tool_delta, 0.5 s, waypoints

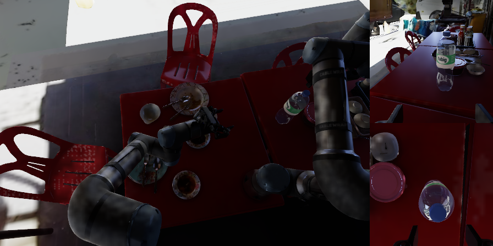R 557 736 527, 0 100 -1, -97 0 -23, 61. L 189 823 405, 86 31 41, 43 0 -90, 88. Camera 1084, 0 91 42, 100 0 0

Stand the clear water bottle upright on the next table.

done
